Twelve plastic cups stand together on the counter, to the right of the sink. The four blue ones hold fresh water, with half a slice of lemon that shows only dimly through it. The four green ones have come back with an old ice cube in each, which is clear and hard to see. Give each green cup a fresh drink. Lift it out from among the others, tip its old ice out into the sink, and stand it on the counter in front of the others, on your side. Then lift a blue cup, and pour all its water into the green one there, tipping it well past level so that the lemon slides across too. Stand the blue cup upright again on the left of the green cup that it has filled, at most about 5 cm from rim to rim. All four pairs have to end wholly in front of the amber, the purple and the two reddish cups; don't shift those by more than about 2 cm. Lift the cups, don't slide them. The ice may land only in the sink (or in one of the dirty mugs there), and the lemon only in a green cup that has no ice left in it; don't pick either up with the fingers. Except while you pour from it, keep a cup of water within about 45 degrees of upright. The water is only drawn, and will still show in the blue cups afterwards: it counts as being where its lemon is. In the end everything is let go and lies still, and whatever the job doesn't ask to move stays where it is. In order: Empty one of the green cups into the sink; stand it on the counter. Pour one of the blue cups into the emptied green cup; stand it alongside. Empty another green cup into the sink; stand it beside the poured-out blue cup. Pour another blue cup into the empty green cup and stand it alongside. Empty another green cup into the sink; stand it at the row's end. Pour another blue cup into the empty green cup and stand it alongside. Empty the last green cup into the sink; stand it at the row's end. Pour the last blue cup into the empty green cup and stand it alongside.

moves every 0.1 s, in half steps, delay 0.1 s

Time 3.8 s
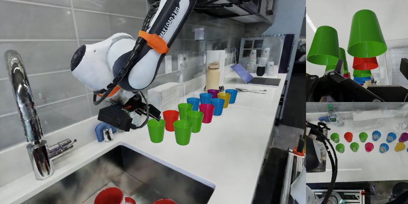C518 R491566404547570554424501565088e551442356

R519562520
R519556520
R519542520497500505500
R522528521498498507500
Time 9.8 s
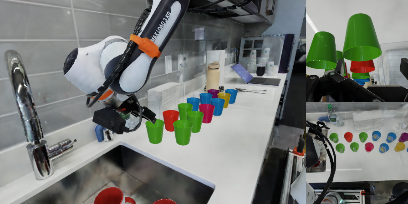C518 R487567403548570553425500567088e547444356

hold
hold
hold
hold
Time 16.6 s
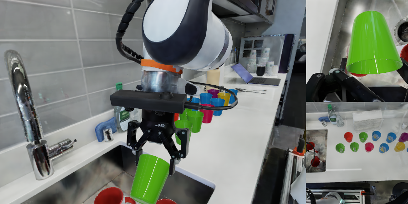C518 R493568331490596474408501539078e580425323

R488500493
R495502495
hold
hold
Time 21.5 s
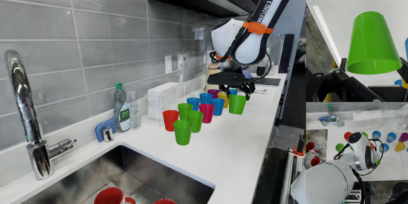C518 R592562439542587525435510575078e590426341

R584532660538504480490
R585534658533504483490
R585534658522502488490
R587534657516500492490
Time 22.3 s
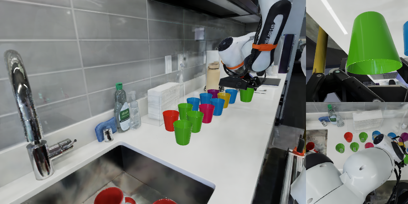C518 R625561482560569541442502581078e591438371

R539576606496490507490
R522582585496490507490
R501584562498490509490
R490580542498490509490
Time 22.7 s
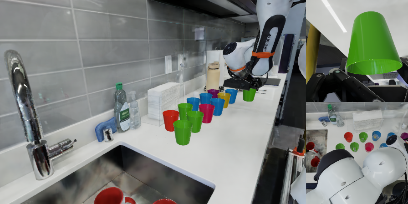C518 R635566495560568541442502581078e594447381

R482570527498490509490
R478558518498492509490
R477546514500492508490
R476536510501492510490
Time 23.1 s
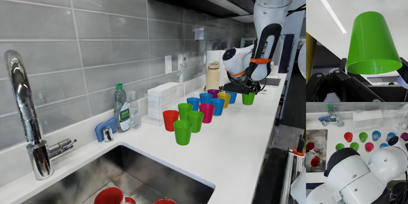C518 R637573499560569541441503581078e595453387

R475532508501492510490
R475530506501492510490
R476530504501492510490
R476530504501492510490
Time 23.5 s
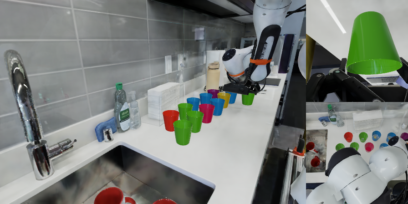C518 R637574500559569541441503581078e595453388

R482526502500494508514
R488518503501496504511
R493510504500498502511
R493502504500500500505
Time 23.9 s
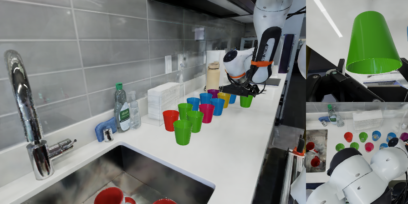C518 R635577500556571543439501579086e595454388

R491480498
R490460494
R488432486
R484408477
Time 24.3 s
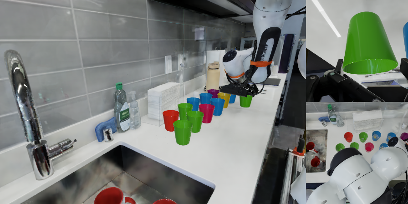C518 R633576502555571544438500578088e595454388

R486402469
R487408456493502498500
R494436450491504498500
R499464449491504496500
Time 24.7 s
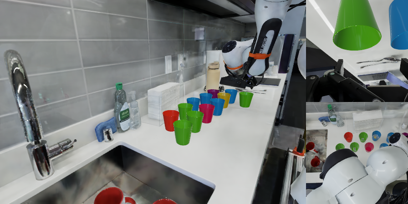C518 R631564504554570547437497578088e595449384

R502484452491504496500
R503494456491504496500
R504494460491504496500
R503492464491504496500
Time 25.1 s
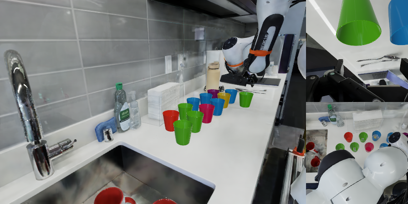C518 R630562502554570546437497578088e595447381

R502490468493504498500
R500490477
R501492487
R500496494
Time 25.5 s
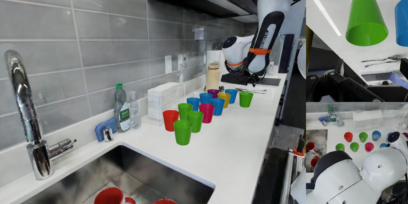C518 R631561498555571543438500579088e595445379

hold
R499504504
R500504506
R500504506
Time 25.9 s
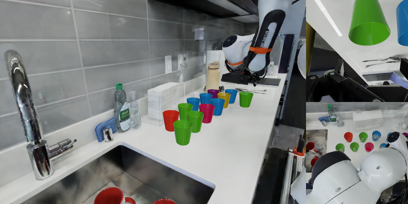C518 R631560497556571543439501579088e594444378

R500504506
R500504506
R500504506
R500504506
R500504506
R458508498e486500501
R360518467501506504500e451488488
R247528413501512504500e413474464
R278522414501512504500e420474462
R250512359502512500500e412460436
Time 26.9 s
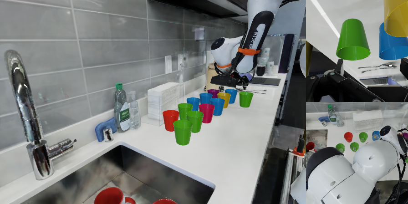C518 R610565493555573541440500580088e589444378

R283498328503514497500e424454420
R334490334505512495500e443456420
R406482381505508497500e470464438
R474478437506506499500
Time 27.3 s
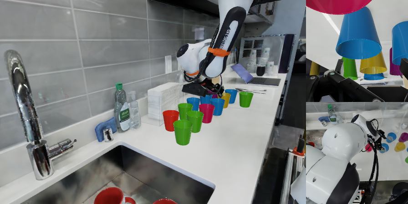C518 R576568475558572538443502582088e576441372

R516480475505506503500
R527484493505506503500
R521488495505506503500
R513488495505504503500
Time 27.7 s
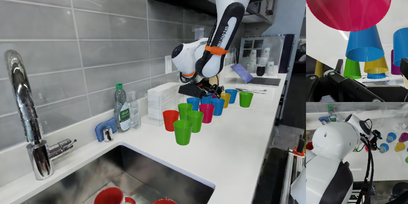C518 R572567467560571538444503583088e574438368

R507490494
R503492495
R501494498
hold
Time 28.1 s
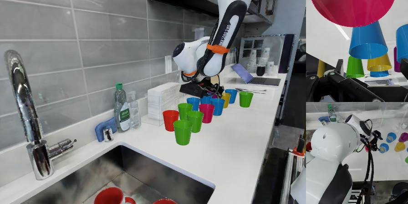C518 R573566466560571538446501584088e575437367

hold
R497504505
R497504505
R497504505
R497504505
R497504505
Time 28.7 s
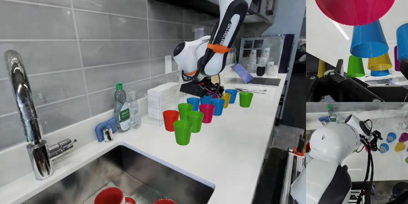C518 R573565466560571538446501584088e575437366

R499504504
R499504502
R500504502
R500504502
R502518508
R504530516
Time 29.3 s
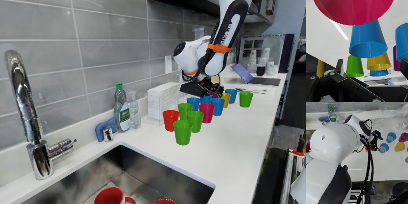C518 R573565466559571539445500584088e575437366

R511548520
R517558525
R522554530
R527546532
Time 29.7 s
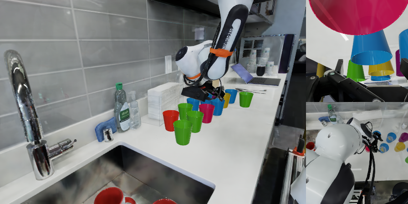C518 R575571467559571538445500584088e575439369

R527532534
R527520534
R522512531
R518508529
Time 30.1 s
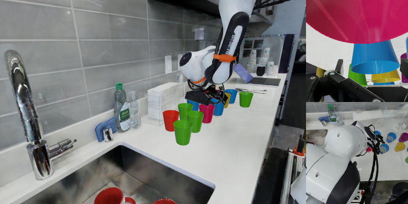C518 R580576469559571538446501584088e575442373

R508504523
R501502520
R496502517
R496502516
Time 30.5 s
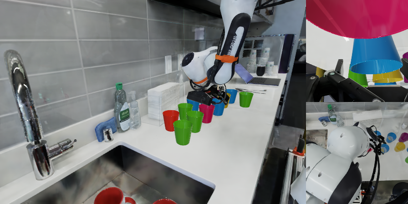C518 R582577470559571538446500584088e576442374

R496502516
R496502516
R497502513
R498502509
R499502504500500500460
R500500502500500500460
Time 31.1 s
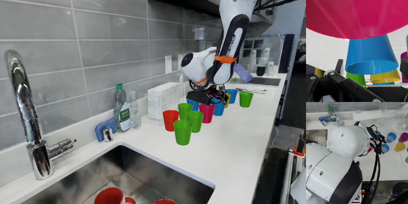C518 R582577472559571538446500584088e575443375

R500498500500500500460
R500498500500500500460
R501476498500500500460
R501454498500500500460
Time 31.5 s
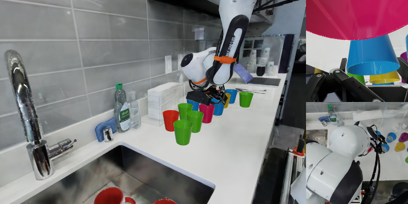C518 R582577473559571538446500584078e575443375

R501418498
R503386495
R512366491493496504490
R523358486487494507490
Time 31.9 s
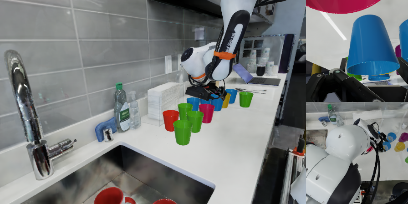C518 R581569476558571540445498583078e577441372

R541378481477486516490
R551404481471480526490
R560438485465472534490
R565464488462466536490
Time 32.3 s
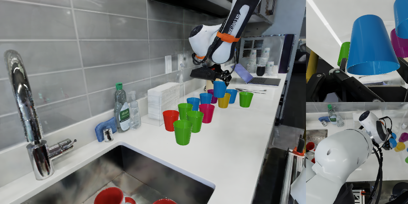C518 R586553479550579536439501580078e583434363

R566482493464460536490
R562492499465454534490
R556494502470446526490
R552492510474440519490
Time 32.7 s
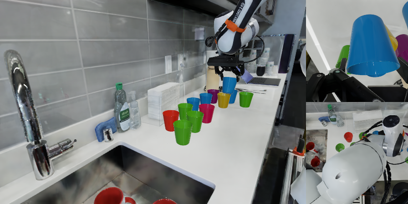C518 R599550480528592527425503566078e590432361

R552492520482428511490
R554494527488420503490
R560500534493410498490
R565502535497404495490
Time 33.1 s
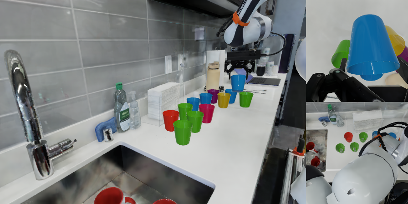C518 R610549483515595526407505535078e596433362

R568504539498400492490
R568502541500398492490
R569500544502396491490
R570498546502394491490
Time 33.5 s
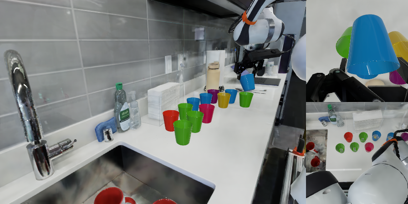C518 R620549486508595529401510493078e601435364

R570498546502394493490
R567500545500394494490
R560500543499400494490
R554498542497404497490
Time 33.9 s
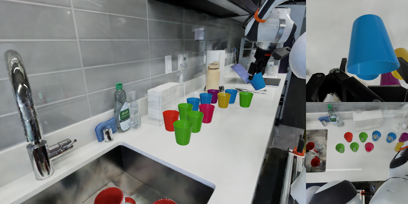C518 R634550491499595532419518444078e611439367

R538496538498416499490
R530496536498428500490
R511496528499452502490
R497496519499470504490
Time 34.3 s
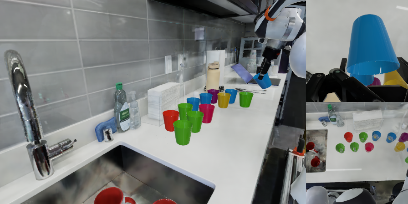C518 R646550496490595528453520414078e621445371

R486496510497484505490
R480494503497490503490
R479492499497492503490
R483492498497494503490
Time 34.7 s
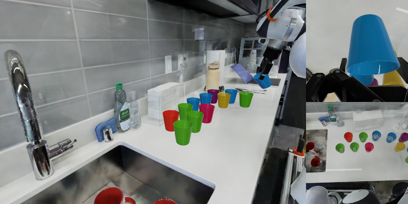C518 R646550498487595528460521411078e624448373

R487492497497494503490
R493496498
hold
hold
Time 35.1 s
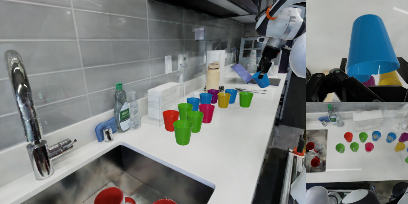C518 R644549498486595526462519409078e624448373

hold
hold
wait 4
R500500500499502488490
R500504498498502476490
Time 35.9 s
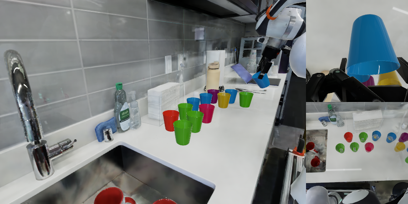C518 R644550498485596526463519409078e623448373

R498508499496502460490
R494512500497504447490
R489516497498506436490
R485516491499506430490
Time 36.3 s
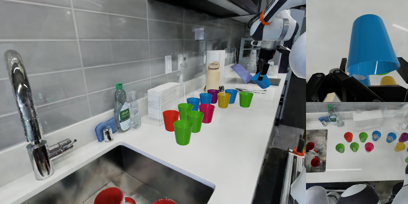C518 R645552498498597522467521408078e621448375

R482518486500504426490
R480520486500504428490
R478518487502504427490
R479520489503502429490
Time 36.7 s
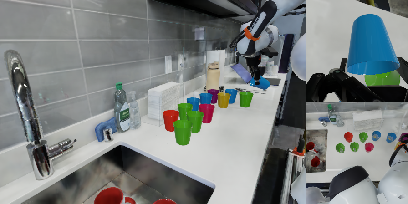C518 R643557499534592518477527407078e609448380

R481518490501504430490
R480516493499504432490
R483506498500502436490
R485496506501502438490
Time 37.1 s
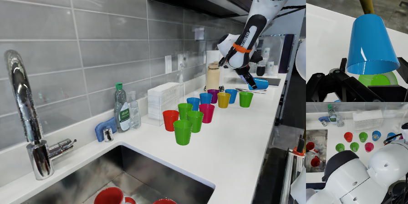C518 R639561497568572516489531406078e596451386

R488490511501500440490
R489488515502500444490
R489490515503500446490
R487492516503498448490
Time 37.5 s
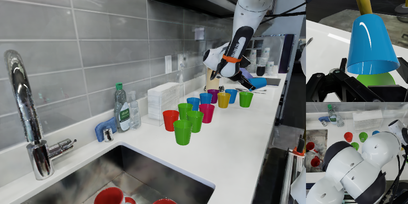C518 R637561496586549514498530405078e586458391

R487494516504498450490
R487494516505498453490
R489494515505498462490
R491492515505498470490
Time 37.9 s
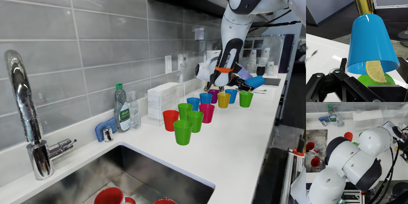C518 R636561496595528513505527404078e579466395

R495490514507498480490
R497488513507496488490
R501488510508496500490
R504488507508498508490
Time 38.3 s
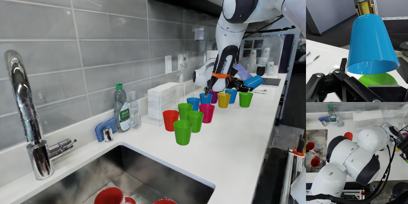C518 R635562497597520513507526404078e576470397

R505492505511498526490
R509496502513498542490
R505496488521504559490
R497492472525508568490
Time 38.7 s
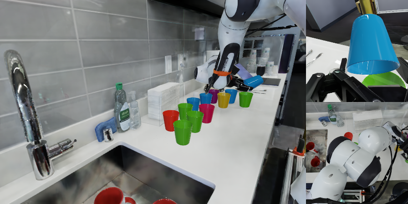C518 R636561500595528514505530405078e579468396

R477490450539518566490
R456490433551526563490
R434494418562536559490
R421498409570544557490
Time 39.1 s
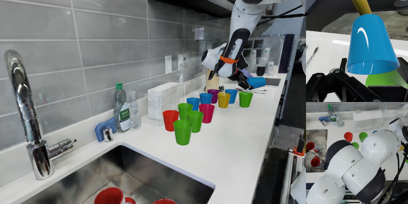C518 R636560498584552513484547413078e586458391

R422500410575550553490
R431502414577554553490
R444504425577556553490
R454508433577558553490
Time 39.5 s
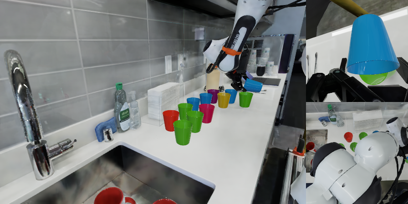C518 R627560490574566516453567442078e587448383

R465510443577558553490
R471512450577558553490
R474512455577558553490
R475510457577558551490
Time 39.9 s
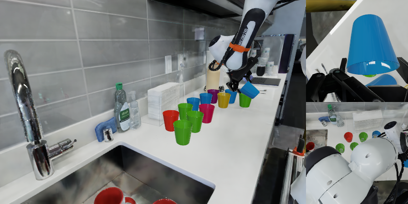C518 R623563487563574523426566487078e589443377

R475508459576556549490
R473508459574556549490
R471508460572552548490
R469506460570550546490
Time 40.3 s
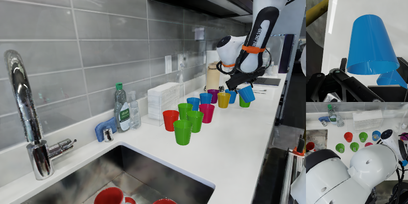C518 R621565485555576536417545533078e591441375

R470512462560546543490
R471518466555542540490
R474530470542532535490
R477540475532524529490
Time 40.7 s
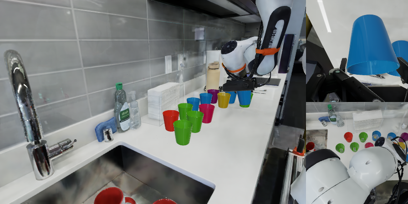C518 R620567484552571547422516561078e590441374

R482550480518514522490
R485556483510508516490
R486548487505502511490
R485538491502500510490
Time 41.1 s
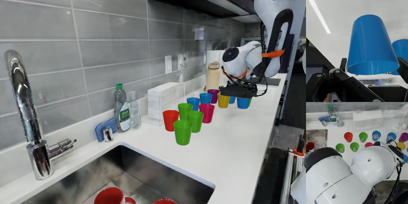C518 R620573482551569551427504568078e590442376

R484526494500498508490
R484516494500498508490
R483510492500498508490
R483508490500498508490
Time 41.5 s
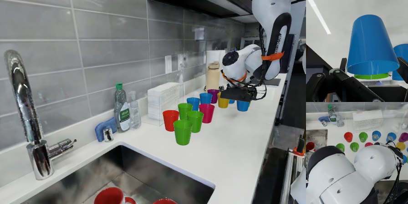C518 R620576482551569551427503569078e589444379

R483508488500498508490
R483508488500498508490
R487508489500498506514
R493506489499500504511
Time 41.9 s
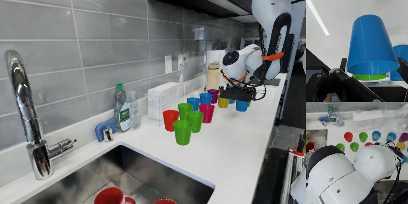C518 R619576483549570551427501568078e589444379

R498504490500500502511
R498502490500500502505
R499502490
R500500492
